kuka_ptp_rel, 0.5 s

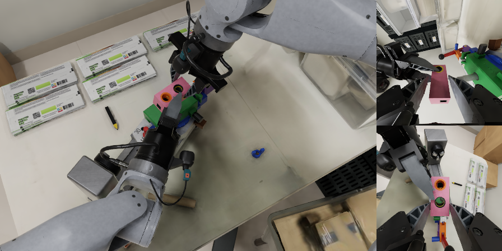R joints 0 -36 1 -92 22 18 72, 459 -139 246, 11 40 -91, 95 24 22, 36. L joints 19 -57 23 -110 23 42 22, 443 -116 236, 70 -71 0, 15 14 -98, 44. Camera 117 23 809, 41 -21 -89, -47 -89 0

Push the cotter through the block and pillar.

R: PTP_REL {A1 0.83, A2 -6.18, A3 -1.56, A4 7.67, A5 -0.92, A6 0.04, A7 4.57}
R: GRIP(0.0)
L: PTP_REL {A1 -0.11, A2 5.01, A3 2.50, A4 -6.09, A5 2.09, A6 1.84, A7 1.09}
L: GRIP(45.0)
